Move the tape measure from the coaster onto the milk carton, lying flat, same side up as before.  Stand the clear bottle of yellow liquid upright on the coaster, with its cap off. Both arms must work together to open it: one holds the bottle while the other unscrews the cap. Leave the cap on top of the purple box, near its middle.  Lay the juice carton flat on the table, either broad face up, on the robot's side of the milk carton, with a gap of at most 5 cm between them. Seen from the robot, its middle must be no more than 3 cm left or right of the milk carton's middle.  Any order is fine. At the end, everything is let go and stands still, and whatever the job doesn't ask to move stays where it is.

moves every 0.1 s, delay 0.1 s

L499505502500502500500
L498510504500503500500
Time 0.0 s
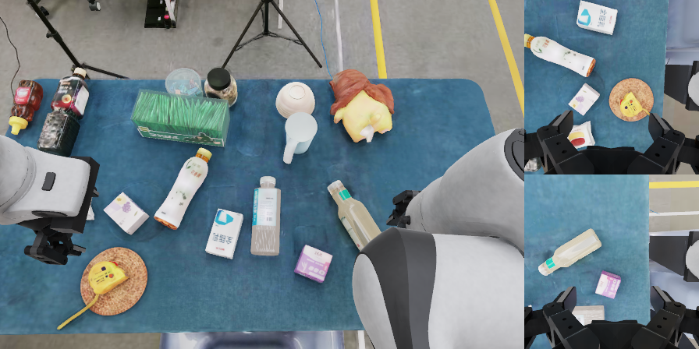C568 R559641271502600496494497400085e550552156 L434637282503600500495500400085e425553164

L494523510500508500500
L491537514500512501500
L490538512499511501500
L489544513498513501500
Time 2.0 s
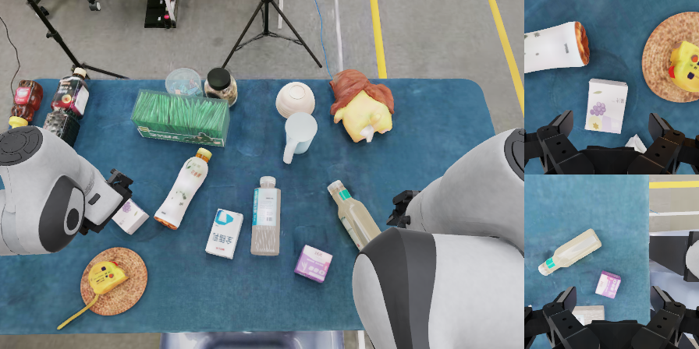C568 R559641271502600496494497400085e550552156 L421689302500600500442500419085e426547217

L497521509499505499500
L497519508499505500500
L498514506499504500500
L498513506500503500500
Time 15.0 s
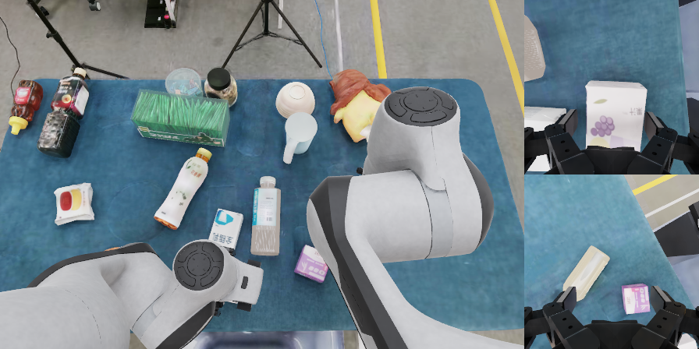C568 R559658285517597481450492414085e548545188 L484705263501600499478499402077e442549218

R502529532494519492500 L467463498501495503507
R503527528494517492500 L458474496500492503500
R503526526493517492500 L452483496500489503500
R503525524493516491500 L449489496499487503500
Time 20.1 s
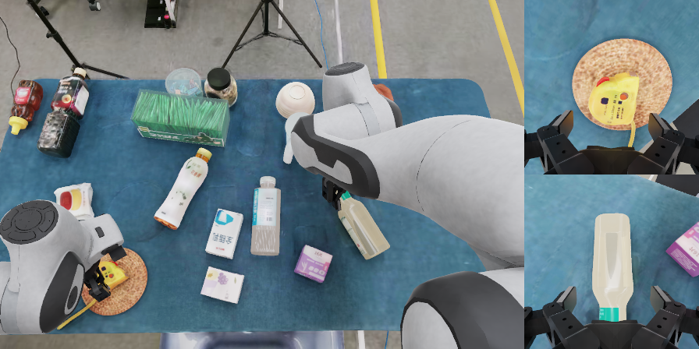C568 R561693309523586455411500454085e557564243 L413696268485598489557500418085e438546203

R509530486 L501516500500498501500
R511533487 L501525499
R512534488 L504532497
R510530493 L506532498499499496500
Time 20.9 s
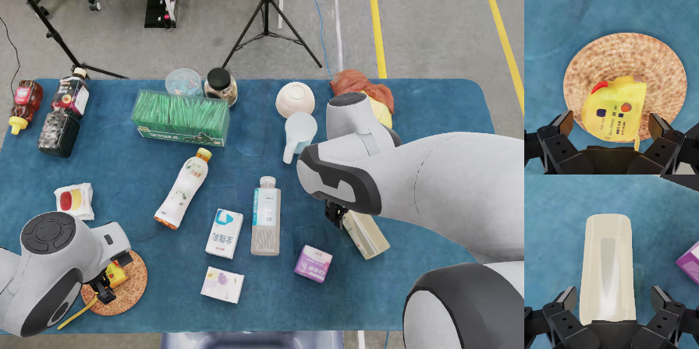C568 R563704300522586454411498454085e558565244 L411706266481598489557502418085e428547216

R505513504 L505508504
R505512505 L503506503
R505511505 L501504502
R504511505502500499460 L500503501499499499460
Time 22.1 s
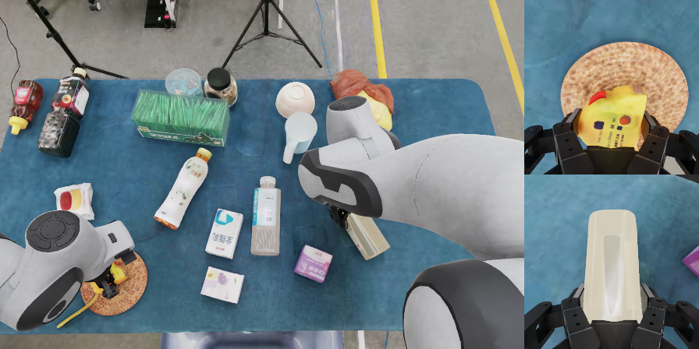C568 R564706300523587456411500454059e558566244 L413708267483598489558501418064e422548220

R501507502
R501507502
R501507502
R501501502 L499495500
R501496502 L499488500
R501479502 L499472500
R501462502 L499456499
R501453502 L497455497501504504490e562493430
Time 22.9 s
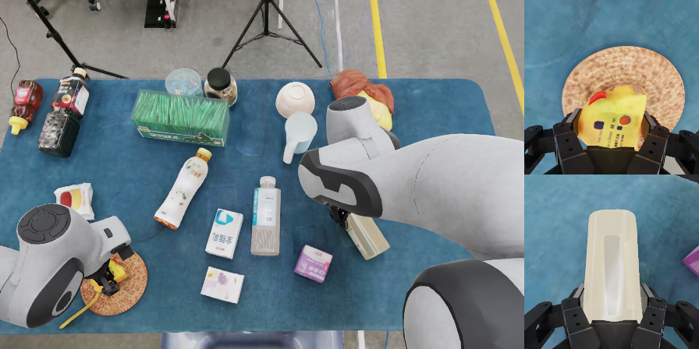C568 R564706300523587456411500454059e558566244 L414707268488598486561496421064e425547218

R500447501 L495458496503505505490
R498446499 L494468495503504505490
R496451497 L495477493502503503490
R495457495 L496484492
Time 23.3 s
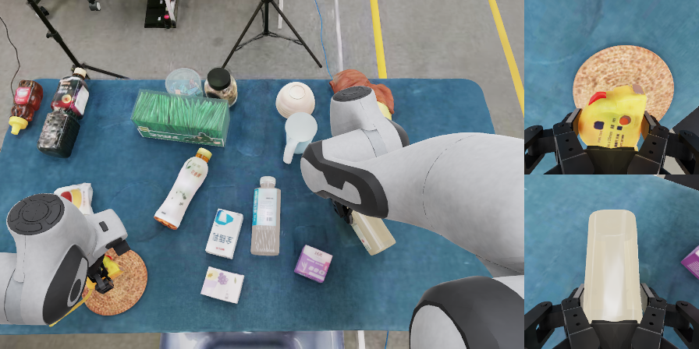C568 R566699302524587457411502454059e558563241 L414697269485598487559499420064e437546206

R494462494498499503490 L498487493
R494468493497499503490 L499490494
R494469493497499503490 L500491495
R494469492497499503490 L500492495
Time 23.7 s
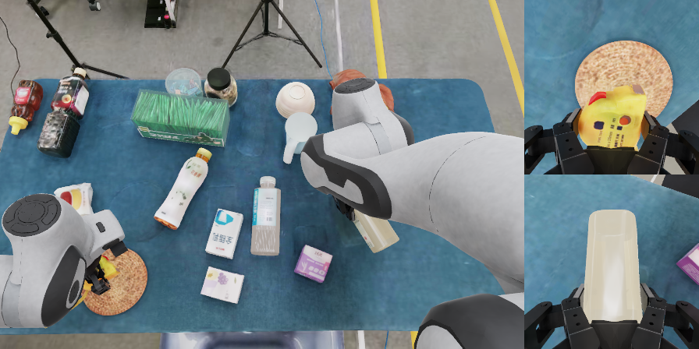C568 R566694303525587458411503455059e557561238 L413696269484598487559499419064e439546203

R494468493497499503490 L500492495
R494467493498499503490 L500492495
R494469494498499503490 L500492495
R494471494498499503490 L499493496
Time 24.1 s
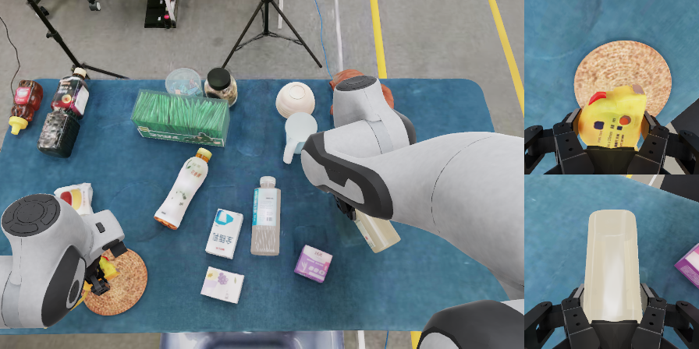C568 R566693302525587457411503455059e557560237 L413695268484598487559499419064e439546203

R494474493497498503490 L499494498
R494475492497498503490 L498496499
R494476492497498503490 L499498500
R495478494498499502490
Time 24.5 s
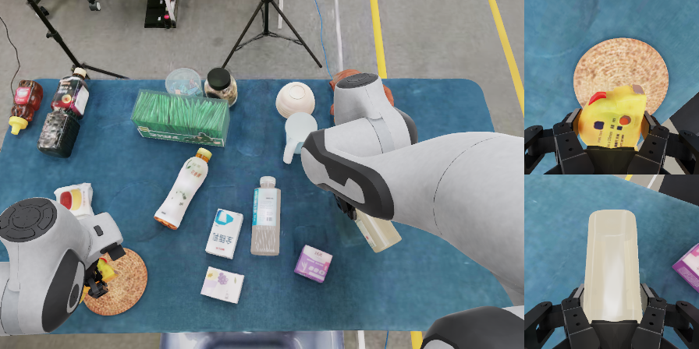C568 R566690302524587457411502454059e557559236 L413693267483598489558500418064e441546198

R497483496
R499491497 L501502501
R500499498 L501502501
R501505498 L501502501
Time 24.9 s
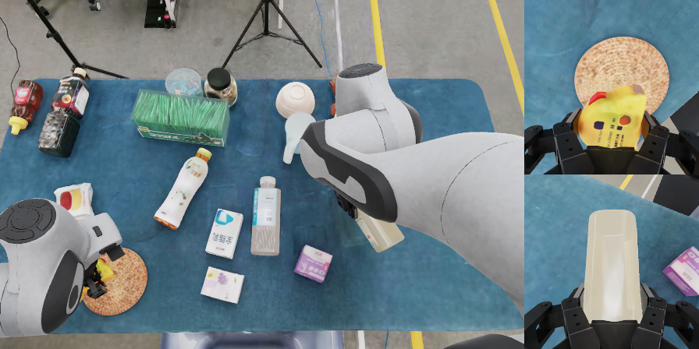C568 R564684301523587456411500454059e556557233 L413693267483598489558501418064e442546198

R501506498 L501502501
R501506500 L501502501
R500504502 L501502501
R500503504 L501502501
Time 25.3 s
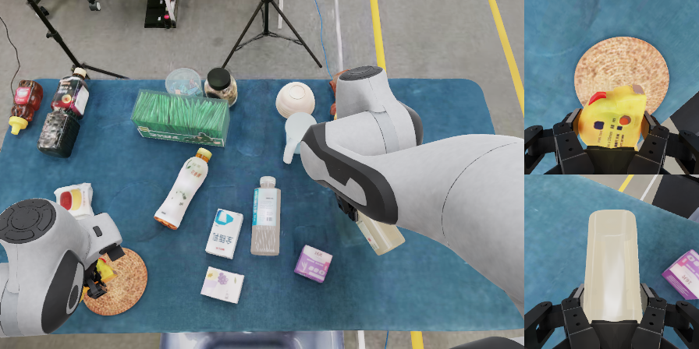C568 R565685300523586455411500454059e556557232 L413693267483598489558500418064e442546198

R500503504 L501501501
R500503504 L501501502
R500503504 L500500503
R500502504 L500499503
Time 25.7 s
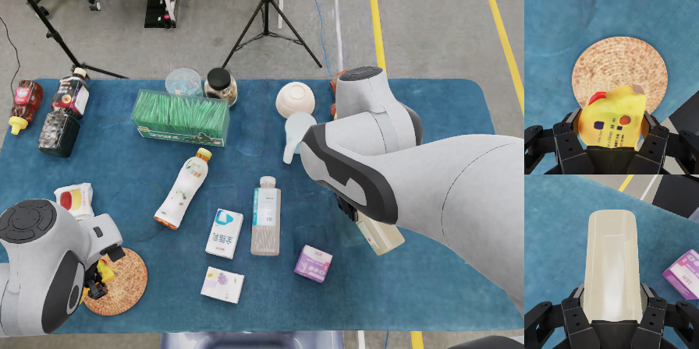C568 R565685300523586455411500454059e556557233 L413694267484598488558500418064e441546198

R500501503 L500499503
R500500503
R501499503
R501499502
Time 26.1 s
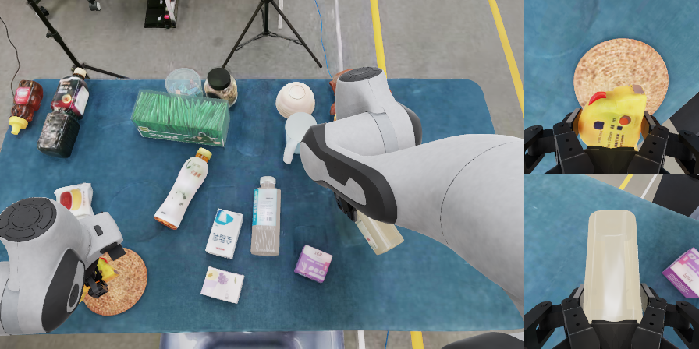C568 R564685300523587456411500454059e556557233 L413693267484598488558500418064e441546199

hold
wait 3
R499499499501499502490 L505500501
R497497499502498503490 L510499503
R493493498504495508490 L524498508500501500490
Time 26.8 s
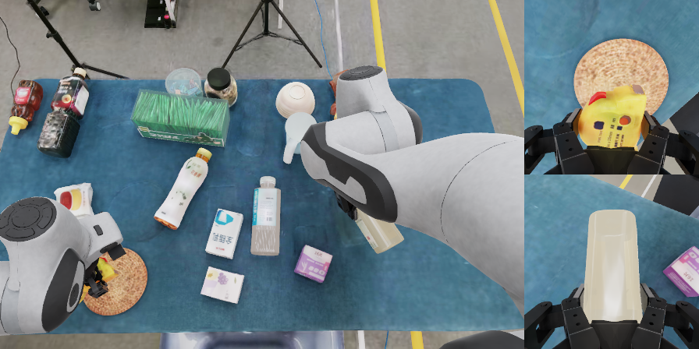C568 R565685301523587456411500454059e556557233 L413693268484598488558500418064e441546199

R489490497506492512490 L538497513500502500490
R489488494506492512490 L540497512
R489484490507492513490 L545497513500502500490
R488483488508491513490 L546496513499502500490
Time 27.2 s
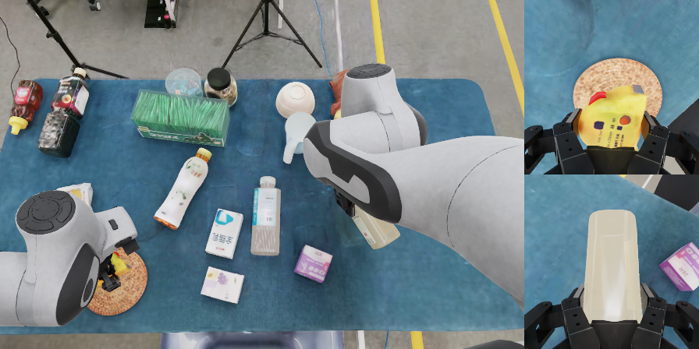C568 R562685303517590460414494449059e556556231 L421693271484598490556500417064e441546199

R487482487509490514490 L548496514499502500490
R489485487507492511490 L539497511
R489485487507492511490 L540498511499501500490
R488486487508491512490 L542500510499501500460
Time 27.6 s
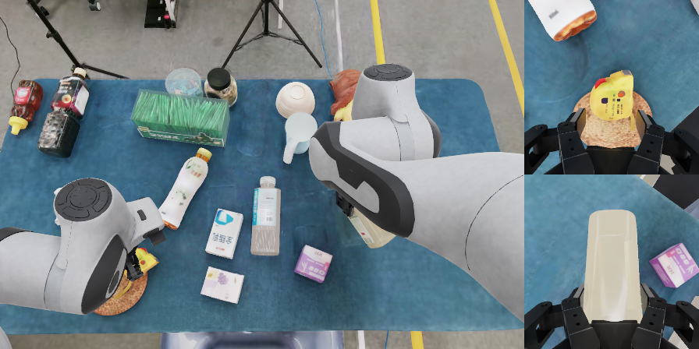C568 R559681303509594467419487443059e556553225 L433691276484598491553501415053e442546200

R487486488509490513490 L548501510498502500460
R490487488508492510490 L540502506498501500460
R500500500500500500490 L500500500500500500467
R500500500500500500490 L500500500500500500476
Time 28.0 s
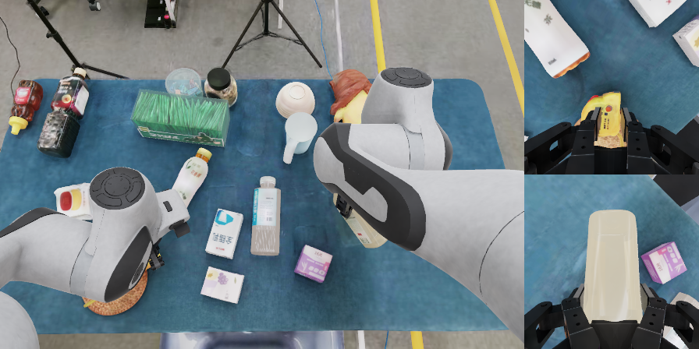C568 R557679302501596472424482437059e556551220 L444690280484598492551501414019e442546203

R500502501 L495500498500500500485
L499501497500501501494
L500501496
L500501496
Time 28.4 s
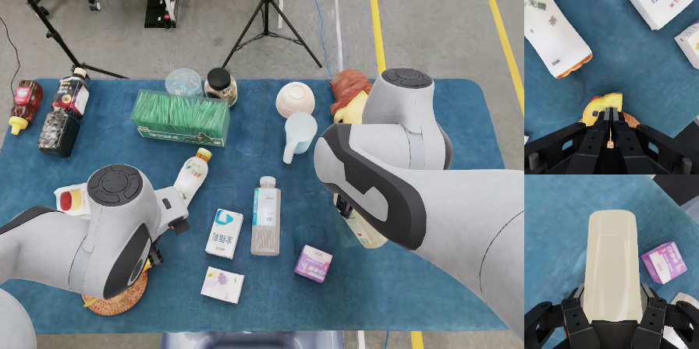C568 R557679302500596472424482437059e556551220 L443690281485598491552501415001e441546203

L500501496
L500501496
L500501496
L500501496
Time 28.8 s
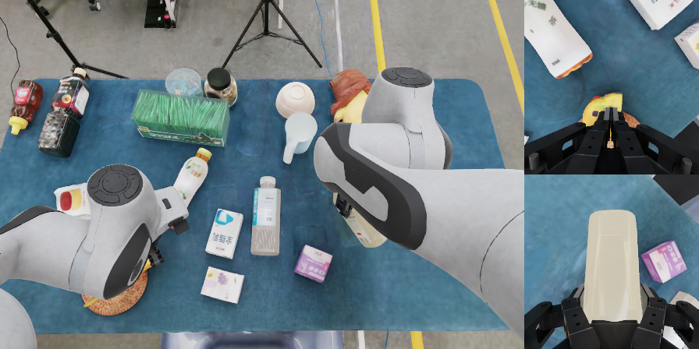C568 R556679302500596472424482437059e556551220 L443690281485598491552501415001e441546203

L500501496
L499501497
L498500498
L498499500
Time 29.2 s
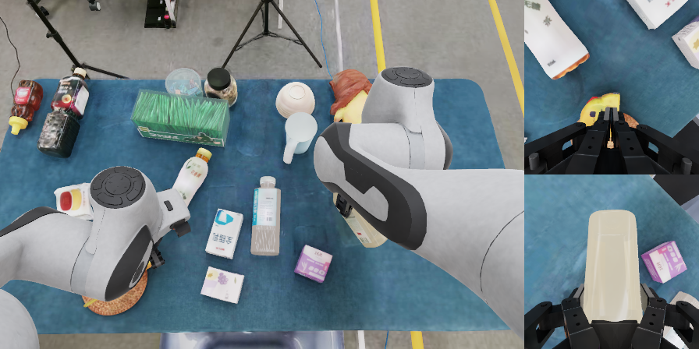C568 R556679302501596472424482437059e556551220 L444691280484598491551500414001e441546203

L498499501
L498499501
L498499501
L498499501
hold
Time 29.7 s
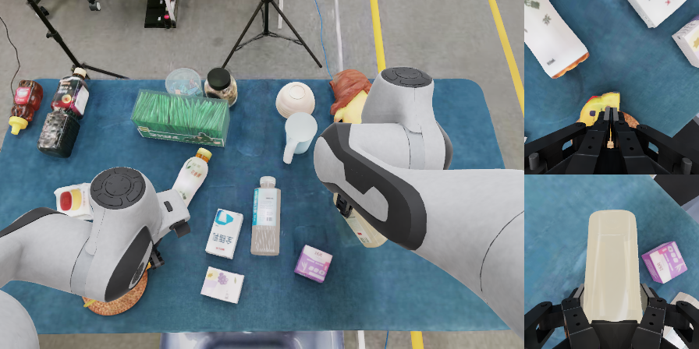C568 R557679302501596472424482437059e556551220 L443691280484598491551501414001e442546203

hold
hold
hold
hold
L498502500499500500540
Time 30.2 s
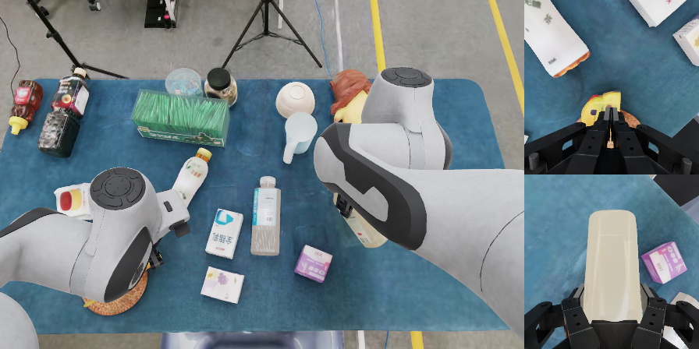C568 R557679302501596472424482437059e556551220 L443690280484598492551501414001e442546202

L496503500499499501540
L490508500498498503540
L485512499496497504540
L483516499495496505540
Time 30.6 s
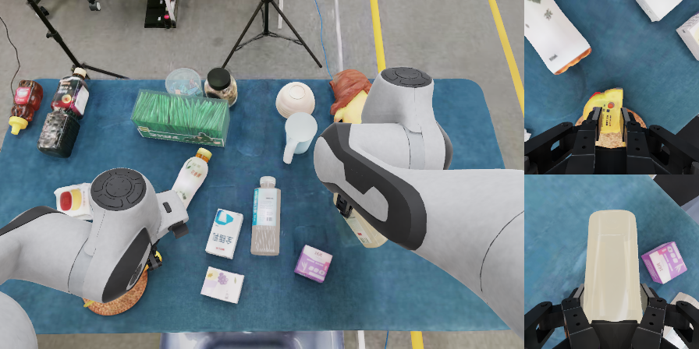C568 R557679302501596472424482437059e556551220 L441691280481598492550502413026e441546203

L484519498493495504540
L490517499494495503540
L496514501495495501537
L500518502496495500529
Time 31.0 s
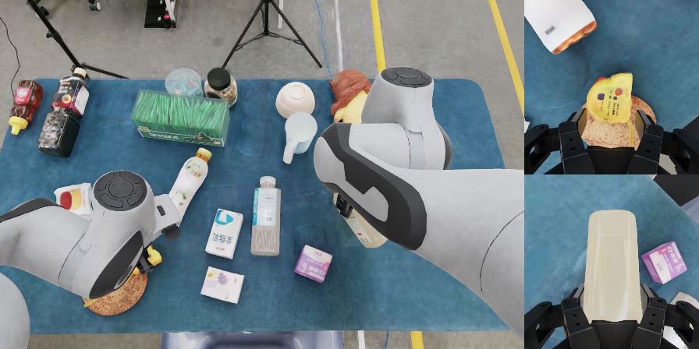C568 R557679302501596472424482437059e556551220 L434694278475596488551503414060e439546209

L501522502497496499521
L501529501497496498512
L502534501498496497500
L503534501498496496500
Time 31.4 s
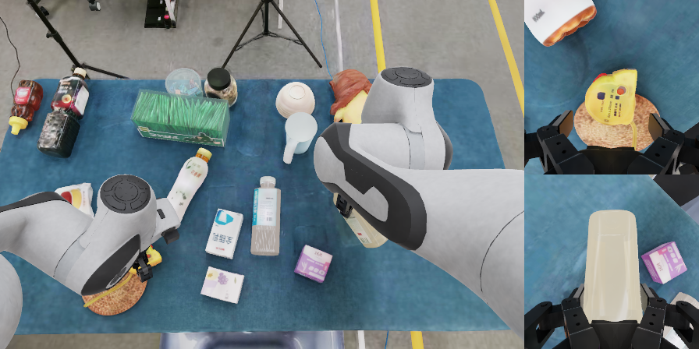C568 R557679302501596472424482437059e556551220 L431699277472595487551503414085e434547216

L504531502498496496500
L504525503498496496500
L504519505499496496500
L504514506499496497500
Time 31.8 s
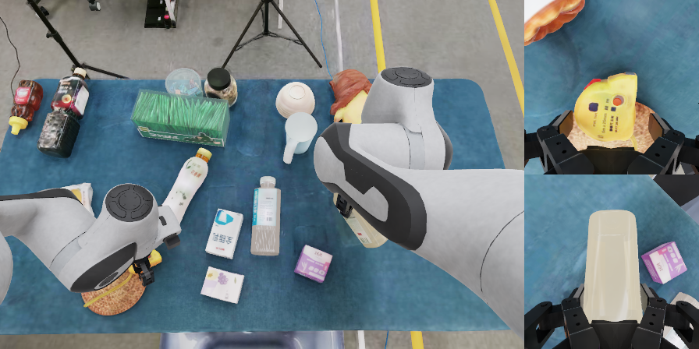C568 R557679302501596472424482437059e556551220 L431706275473595486551502414085e427549225

L504510507499496497500
L504507507500496498500
L503506507500496498500
L503506506500496498460
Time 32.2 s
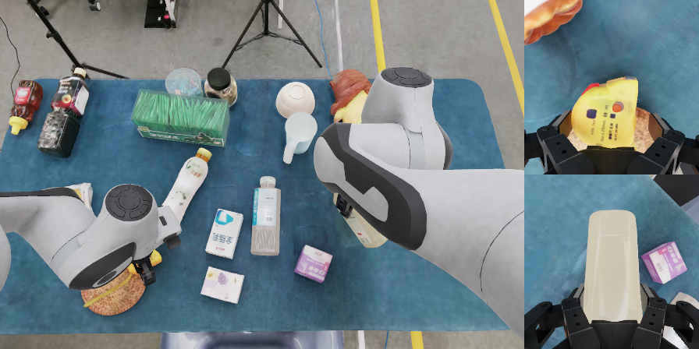C568 R557679302501596472424482437059e556551220 L431708275474595485552501414085e424550228

L503505506500497498460
L503505505499497498460
L502504504499498499460
L501503501499499499460
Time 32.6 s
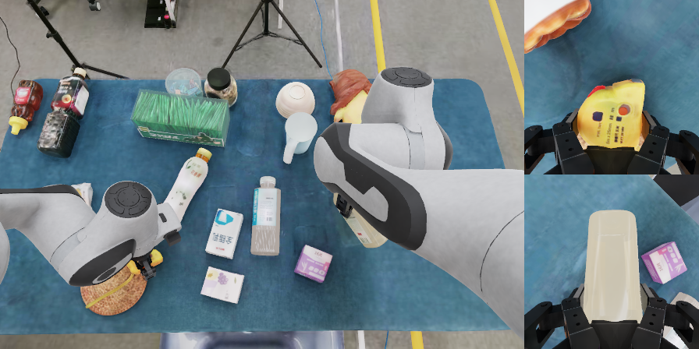C568 R557679302501596472424482437059e556551220 L431709277475596485553501415064e423551229

L501503499499499500460
L501503498499500500460
L501503498
L501502498
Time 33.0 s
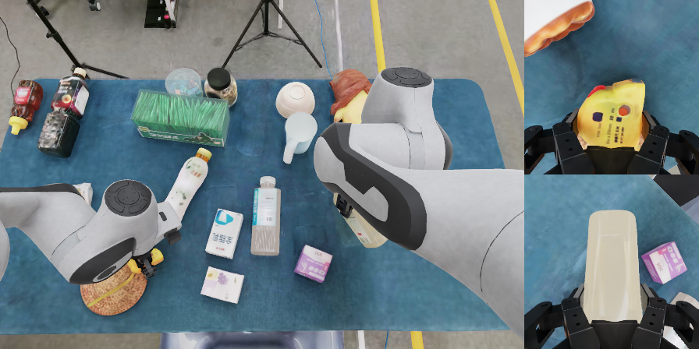C568 R557679302501596472424482437059e556551220 L431709277475596485554501416064e423551230

L501502498
L501502498
L501498498
L501495498
L501483498500500498490
L501471498501500496490
L499460499504501495490
L493451499507503496490
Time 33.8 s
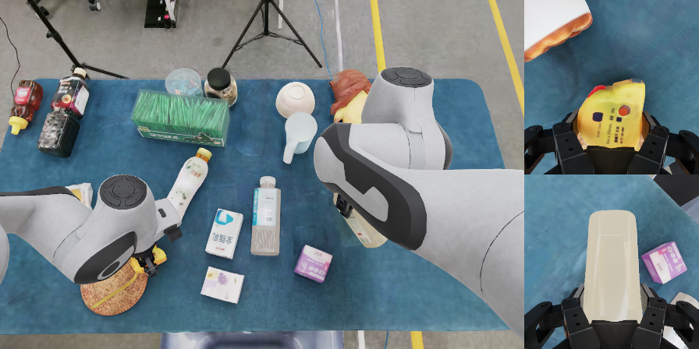C568 R557679302501596472424482437059e556551220 L434707277482597482557495418064e424550227

L487454498509504499490
L485461496509504501490
L487471495508504503490
L489480494505504503490
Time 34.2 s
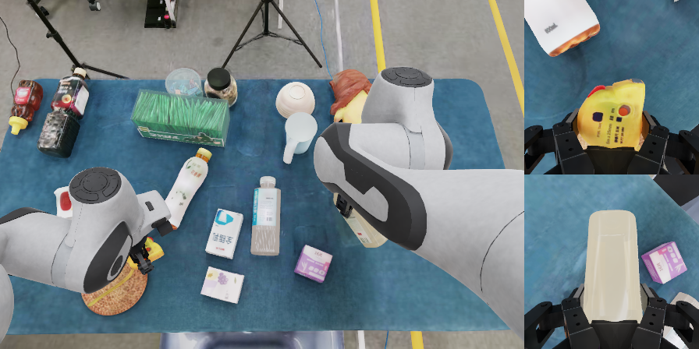C568 R557679302501596472424482437059e556551220 L434698279488598486557495418064e435547214

L492486494504503503490
L494490495503503502490
L495491495502503501490
L495491496502502501490
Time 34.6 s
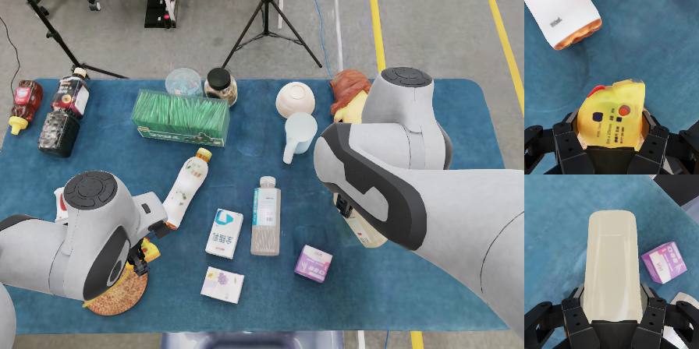C568 R557679302501596472424482437059e556551220 L433696278486598488556498417064e438546209

L495490498503502502490
L495490500503502502490
L495491502503501502490
L496494503
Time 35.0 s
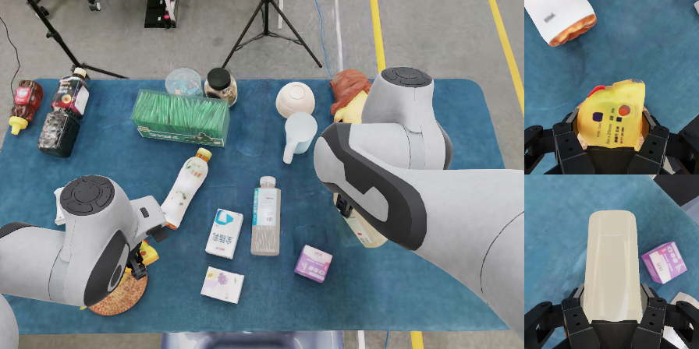C568 R557679302501596472424482437059e556551220 L433695276486598489554498416064e440546206

L498497502
hold
L501502500
L502503500
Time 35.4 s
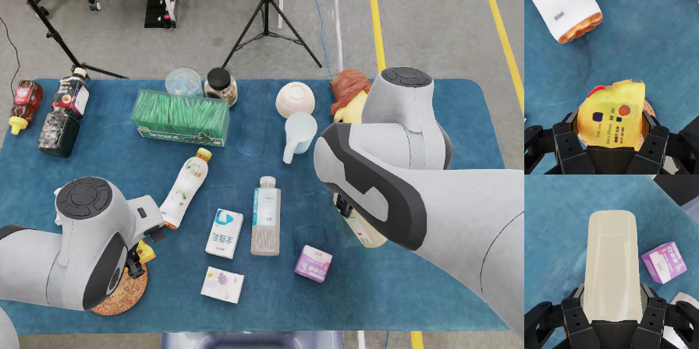C568 R557679302501596472424482437059e556551220 L431693277484598491554501416064e442546203

L502503500
L502502500
L502502500
L502502500
L502502500
L502502501
L501501502
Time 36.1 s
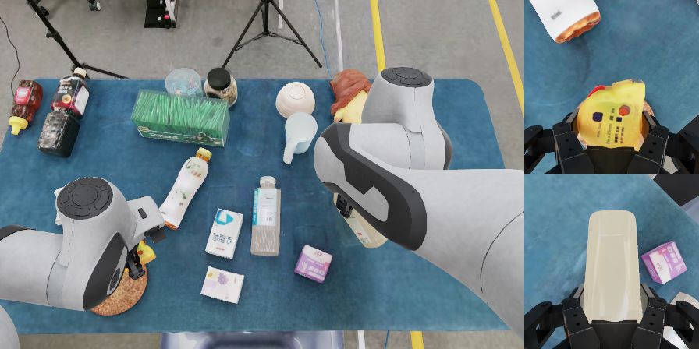C568 R557679302501596472424482437059e556551220 L432694277484598491554500416064e441546204

L501500502
L500499503
L500499503
L500499503
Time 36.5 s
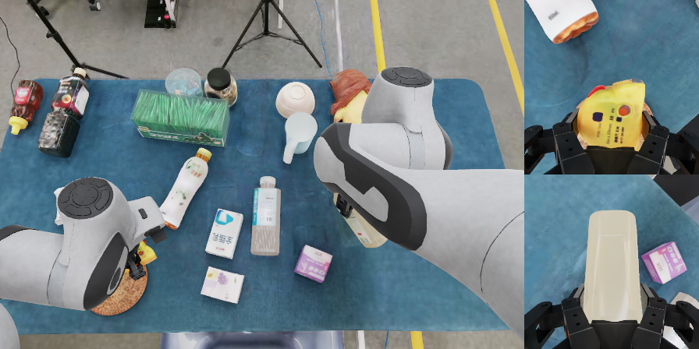C568 R557679302501596472424482437059e556551220 L432694276485598490554500416064e441546204

hold
hold
hold
hold
